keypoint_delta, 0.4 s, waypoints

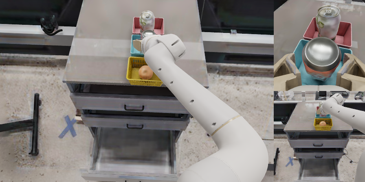R 46 685 651, -17 59 79, 98 0 21, 97. Camera 1627, 0 86 51, 100 0 0

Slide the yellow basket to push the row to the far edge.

R508445421508526484502473517
